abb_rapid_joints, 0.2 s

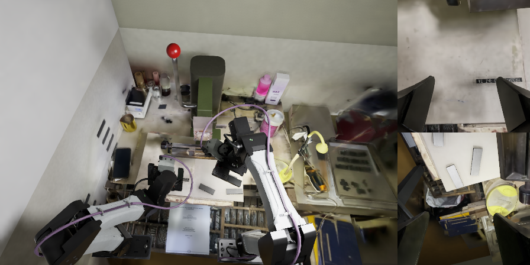R joints 13 79 78 -77 -10 -57, 242 -173 198, 16 21 -97, 94 -33 8, 87. L joints -43 74 20 17 -31 -20, 271 85 57, 85 -8 -52, -11 -99 -3, 87. Camera -83 -37 947, 54 0 -84, 4 -100 2
T_ROB_R: MoveAbsJ [13.3,79.4,77.7,-76.8,-9.7,-56.8], vmax, fine, tool0;
T_ROB_R: g_MoveTo 87.0;
T_ROB_L: MoveAbsJ [-42.8,74.0,19.8,16.6,-31.4,-20.1], vmax, fine, tool0;
T_ROB_L: g_MoveTo 86.5;

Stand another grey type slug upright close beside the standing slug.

T_ROB_R: MoveAbsJ [24.4,81.7,68.5,-67.9,-0.8,-72.1], vmax, fine, tool0;
T_ROB_L: MoveAbsJ [-27.6,61.7,21.0,0.8,-11.6,-8.4], vmax, fine, tool0;
T_ROB_L: g_MoveTo 86.8;
